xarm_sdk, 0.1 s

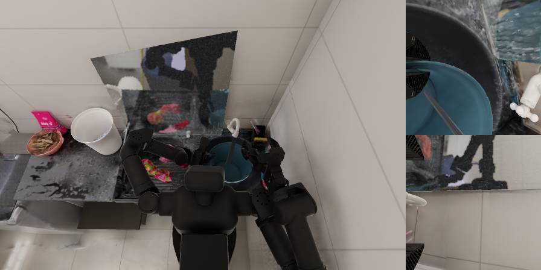R 266 -229 470, 95 14 -27, 14 -99 0, 105. L 388 -45 36, 49 -40 -77, -46 -87 17, 14. Camera -173 4 1275, 50 1 -87, 0 -100 0
right.set_servo_cartesian([266.1, -228.7, 470.3, -179.1, -74.6, 7.2])
right.set_gripper_position(850)
left.set_servo_cartesian([387.9, -45.0, 36.2, 167.8, -37.6, -20.1])
left.set_gripper_position(117)

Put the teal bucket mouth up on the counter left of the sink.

left.set_servo_cartesian([386.8, -44.6, 45.5, 167.6, -37.7, -20.0])
left.set_gripper_position(0)
